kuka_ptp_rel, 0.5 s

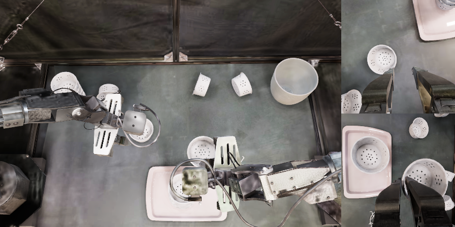R joints 11 -4 21 -31 55 19, 22 -58 199, 35 41 -84, 92 3 40, 3. L joints 26 -8 37 -14 40 43, 125 130 121, -1 -40 -92, -99 16 -6, 28. Camera -172 11 955, 40 1 -92, 0 -100 -1

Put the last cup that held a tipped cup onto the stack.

R: PTP_REL {A1 1.58, A2 1.68, A3 -0.45, A4 -0.86, A5 -0.24, A6 2.35}
R: GRIP(0.0)
L: PTP_REL {A1 2.26, A2 3.41, A3 -0.30, A4 -2.25, A5 -2.43, A6 4.36}
L: GRIP(28.2)
